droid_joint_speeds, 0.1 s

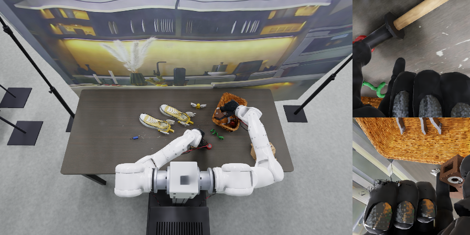R joints -76 -38 77 -90 -62 -39 20, 499 -318 178, -10 21 -97, -94 -35 2, 24, tips 4 -139 202, 5 -168 194, 2 -128 109, 15 -127 98, 24 -125 89. L joints 70 -92 -33 -86 76 29 -60, 334 -148 64, -44 -38 -81, 87 4 -49, 39, tips -21 135 194, -12 179 190, -18 123 105, -6 123 92, 0 126 80. Camera -151 42 1347, 47 -2 -88, 0 -100 2

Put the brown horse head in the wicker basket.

[0.21, -0.06, -0.11, 0.49, -0.33, -0.25, -0.45, 1.00, 0.000, 0.000, 0.000, 0.000, 0.000, 0.000, 0.000, 0.000, 0.000, 0.000, 0.000, 0.000, 0.000, 0.000, 0.000, 0.00, 0.02, 0.00, -0.01, -0.01, 0.00, 0.00, 0.53, 0.000, 0.000, 0.000, 0.000, 0.000, 0.000, 0.000, 0.000, 0.000, 0.000, 0.000, 0.000, 0.000, 0.000, 0.000]
